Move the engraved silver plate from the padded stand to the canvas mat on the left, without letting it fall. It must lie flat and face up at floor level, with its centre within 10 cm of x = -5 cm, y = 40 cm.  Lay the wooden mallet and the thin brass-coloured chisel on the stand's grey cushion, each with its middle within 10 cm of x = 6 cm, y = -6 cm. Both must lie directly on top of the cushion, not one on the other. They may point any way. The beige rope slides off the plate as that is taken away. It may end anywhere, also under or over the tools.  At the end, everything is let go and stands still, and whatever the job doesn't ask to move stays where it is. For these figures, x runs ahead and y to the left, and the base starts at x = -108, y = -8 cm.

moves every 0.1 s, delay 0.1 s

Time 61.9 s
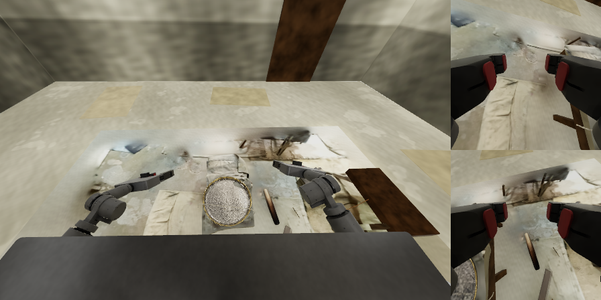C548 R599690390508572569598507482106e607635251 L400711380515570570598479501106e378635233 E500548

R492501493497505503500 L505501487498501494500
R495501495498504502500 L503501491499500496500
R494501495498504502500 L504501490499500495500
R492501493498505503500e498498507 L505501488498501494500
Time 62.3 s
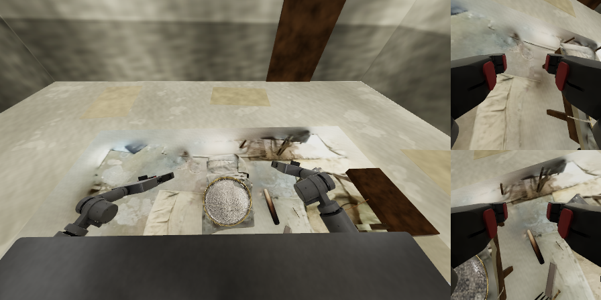C548 R597690387510575566596509475106e603635253 L402711375521569569596471501106e372633230 E500548

R491501492497506504500e500498508 L505501487498501494500
R492501492497506503500 L505501487498501493500
R494500493497505503500 L505501486498501493500e479490496
R494500495498503503500 L503501490498501495500
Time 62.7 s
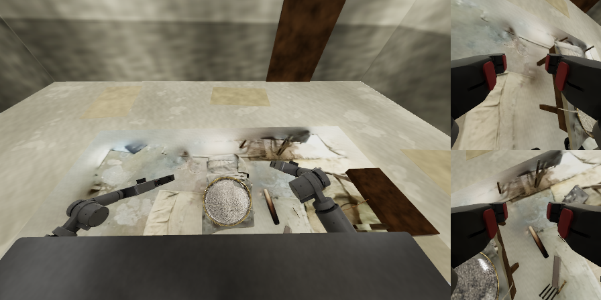C548 R593691384512578562593513466106e600634256 L404712370528569567592462500106e366629227 E500548

R494500495498504502500 L504501490498501495500
R493501493498506503500e501498508 L505500489498501494500
R491501492498506503500e503497510 L505500487498501493500
R493501492497505503500 L505502486498501493500
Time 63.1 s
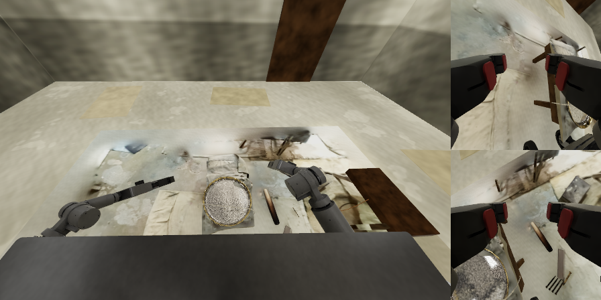C548 R590691381513580558590515459106e598634259 L406711366536567565589454500106e358625226 E500548

R493501492497506503500 L505501487498501493500
R494501495498504502500 L504501491499500496500
R494500495498504502500e505497509 L504500491499500496500
R493501493498505503500e506497511 L505501487498501494500
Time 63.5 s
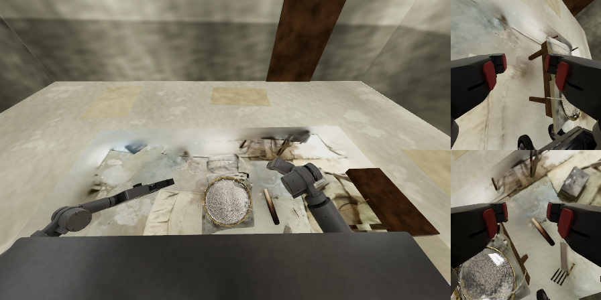C548 R588691379514583555587517453106e596633261 L408712362541566563585447500106e353621225 E500548

R493501492497505503500 L505501487498501493500
R492501492497506503500 L504500488498501493500
R491501492497506503500 L505500487498501493500
R494500495498504503500e505497509 L503500491498500495500
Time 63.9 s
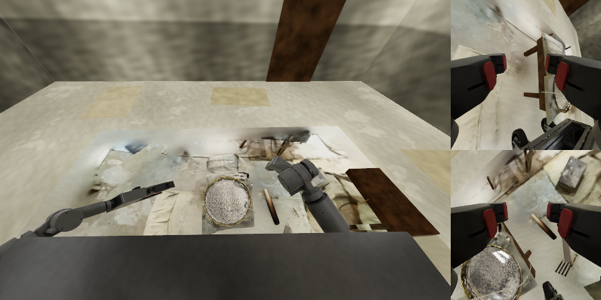C548 R584692375514586550581518445106e595631266 L410712356549562561579439500106e346615226 E500548

R495500495498504503500e509497510 L504501491498500495500
R492502493498505503500 L505501488498501494500
R493501493498506503500 L506500487498501493500
R491501492497505503500 L506500488498501493500
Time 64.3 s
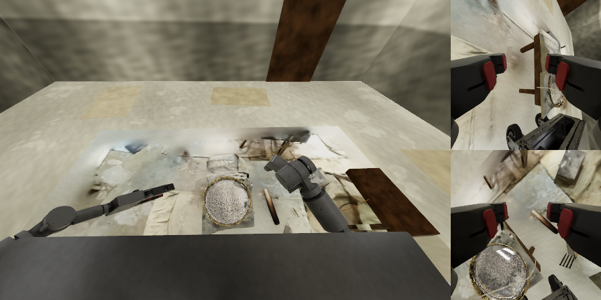C548 R582692372514588546576520438106e595630269 L412712351554560559574433500106e344614226 E500548

R492501492497505503500e503495512 L507500487498501492500
R494500495498504502500e509496511 L505499491498500495500
R494501494498504502500 L504500491498500495500
R494501493498505503500 L504501488498501494500
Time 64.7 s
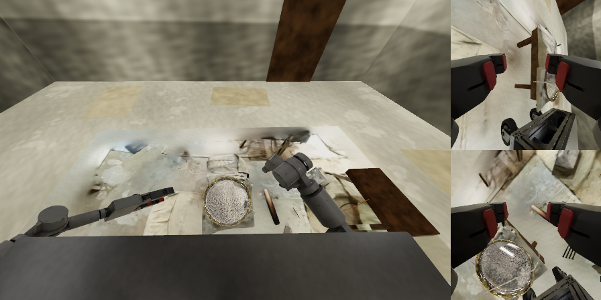C548 R579692370514590542571520432106e594628272 L414713346560557556568426502106e347616224 E500548

R492501493497506503500 L506500488498501493500
R491501493497506503500e502494511 L506499488498501493500
R491501492497505504500e506495511 L507500487498501493500
R494501494498503502500 L504500491499501495500
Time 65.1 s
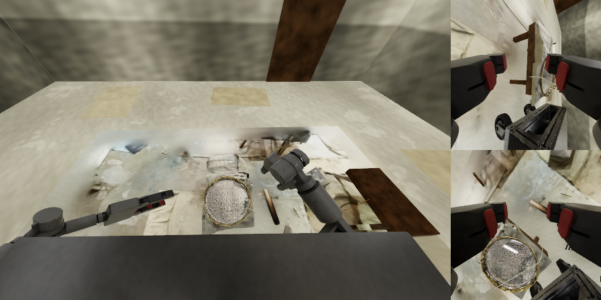C548 R575693366512592536564520426106e593626275 L416714340566552553560420504106e350618223 E500548

R495500495498504502500 L505500491499501495500
R493501493497506503500 L505499490499500494500
R491501492497506504500e503495509 L506500487498501493500
R491501492498506503500e507495509 L506500487498501493500
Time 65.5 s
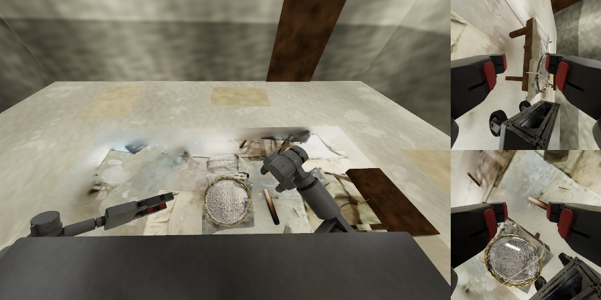C548 R572693363511594532557520421106e592625278 L418715335571548551553415505106e353620224 E500548

R493501492497506503500 L506499488498501493500
R496501495498503502500 L504499493499501496500
R494500494498504502500 L504500493499501495500
R491501491497506504500 L506501490498501492500
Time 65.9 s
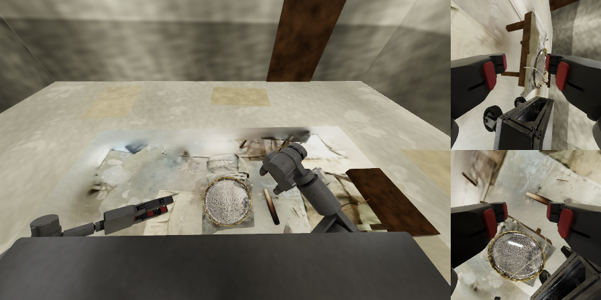C548 R570694360510595528551519416106e593623280 L420714331576542550545411506106e355622228 E500548

R490501490497507504500e504495508 L508500489498501491500
R490501490497507504500e506494510 L508500489498501491500
R492501493497504503500 L504501493498500495500
R493502494497506503500 L506500495498501494500
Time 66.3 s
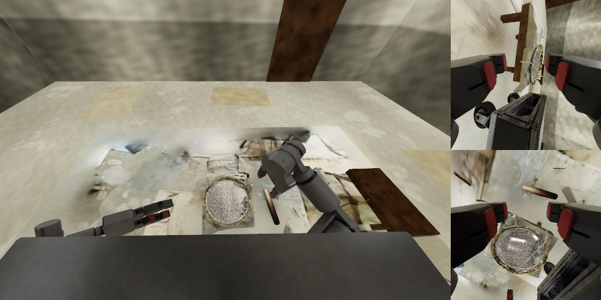C548 R566694356507597523542518411106e592622283 L423716326580536547536407509106e358624239 E500548

R492503492496508504500 L507503492497501491500
R489502491496508505500e501502511 L508501494498501490500
R491502493497507504500e504509515 L509497497499502491500
R493504495498505502500 L509505498502503494500
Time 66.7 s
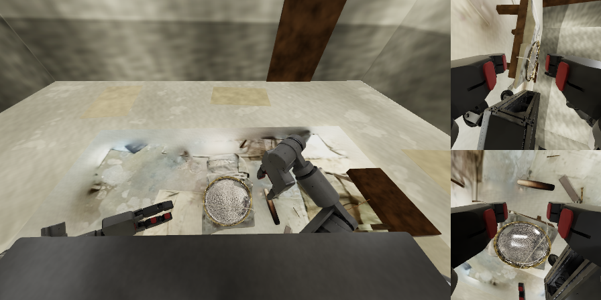C548 R563692358504599517530515406106e591620290 L427713329585527545524404512106e359624258 E500548

R494505496498504502500 L510509499504503495500
R493505497498503503500 L510510499504504496500
R494505497498503502500e504512514 L511511499504504496500
R494505496498504502500e506511515 L511511499504504495500
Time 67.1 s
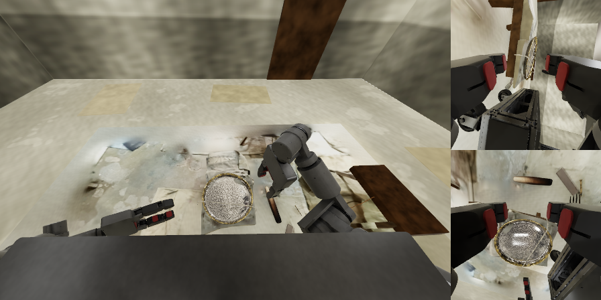C548 R562686351501599513525513404106e592618290 L433708323588521543520402506106e363626254 E500548

R493505496498504502500 L511511498504504495500
R496504498499503501500 L508509499503503496500
R495506501 L506508502503503496500
R496509502e508512512 L506508504503503497500
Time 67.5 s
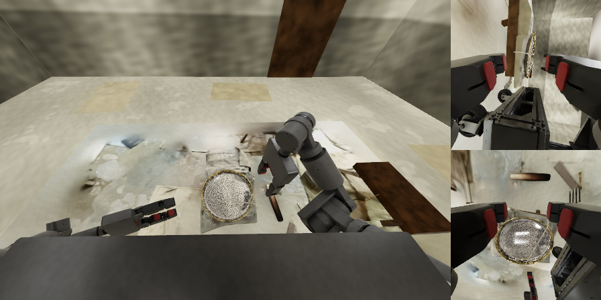C548 R555675349501599512520512403106e586609294 L431699322590515540516401501106e356623256 E500548

R496510502e511510513 L506508504503503498500
R496510501 L506508504502502498500
R497508502 L505507503
R497507502 L504505503501501499500
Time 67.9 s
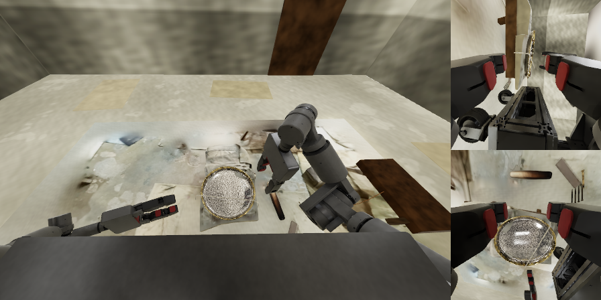C548 R557668352501599512519512403106e591603300 L437692327592512537514401498106e360620261 E500548

R497506502e508502506 L504504503502502499500
R497506502e510504509 L504506503
R499505501 L503504502502501498500
R498505501 L503505501
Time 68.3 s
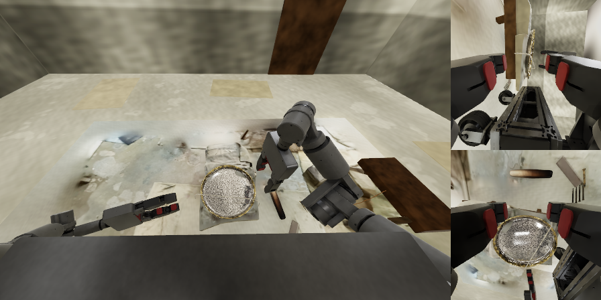C548 R557666350500599512520512403106e594600300 L440689324593510537512401495106e363620258 E500548

R498505501e505502503 L503504502e502505505
R498504501e507501506 L503503502501501499500
R498504501 L503503502
R498505502 L503504502501501499500
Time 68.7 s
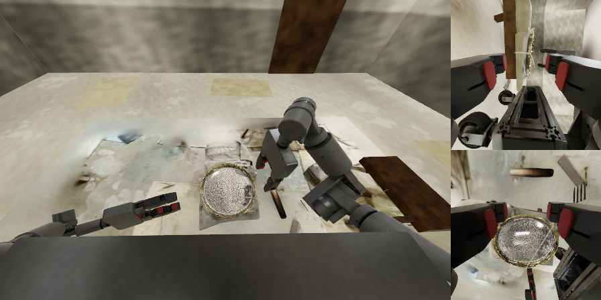C547 R555665352500599512519512402106e593599303 L439689328593508534511401494106e360621263 E500548

R498504501 L502503502
R499505501 L502504502501501499500
R498504501 L503503502
R498505501e505502504 L503504502501501499500
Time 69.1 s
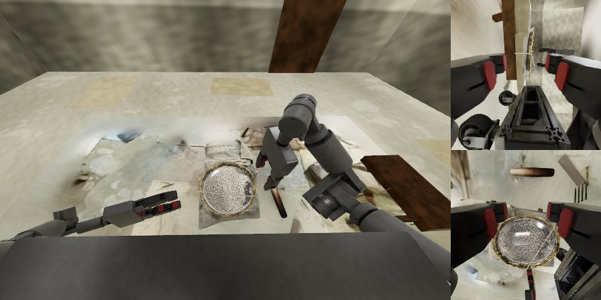C548 R554665352501599512520512403106e593598304 L440688327594507535510401492106e361622261 E500548

R498504501e507499504 L503503502
R499503501 L502503501
hold
hold
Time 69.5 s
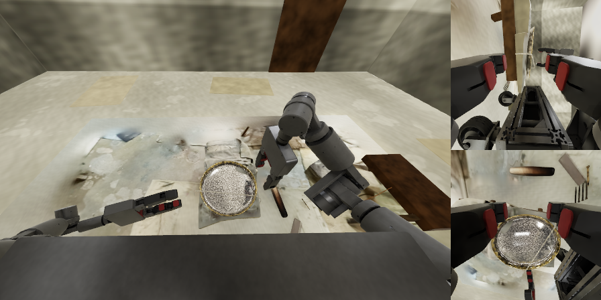C548 R555662352501599512520512403106e596595304 L443684328594506534509401491106e364620262 E500548

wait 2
R500505500 L506501502
R500509501 L512501503
R500510502 L513501504
R501511502 L513501504
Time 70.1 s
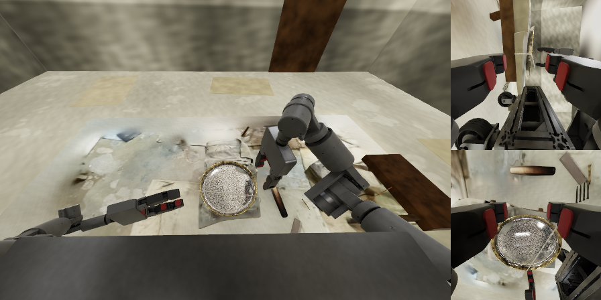C548 R555664353500599512519512403106e596596304 L447684329594505534508401490106e365622261 E500548

R501511502 L514501504
R501511501 L514501503e504512476
R500507501 L509502501
R500506501 L508503502
